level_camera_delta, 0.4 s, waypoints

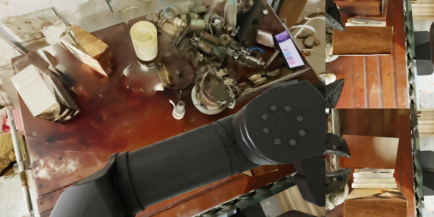R 386 517 130, 3 100 -7, -95 0 -31, 26. L 223 509 39, 5 100 -6, -95 3 -32, 95. Camera 765, 0 97 25, 100 0 0

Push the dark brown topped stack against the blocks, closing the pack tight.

done
